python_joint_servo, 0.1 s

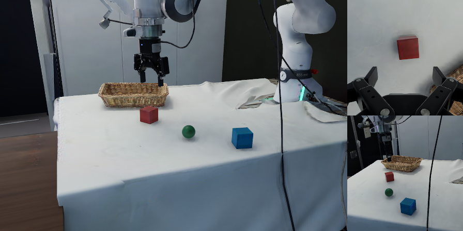R joints 6 22 -10 -114 5 134 -37, 601 -38 140, -3 0 -100, 48 -88 -1, 87. Camera 890 978 411, -32 -88 -35, -94 34 0
arm.servo_j([0.106, 0.382, -0.176, -1.983, 0.083, 2.331, -0.638])
arm.gripper.move(0.087)

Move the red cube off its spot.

arm.servo_j([0.065, 0.482, -0.148, -1.966, 0.100, 2.433, -0.770])
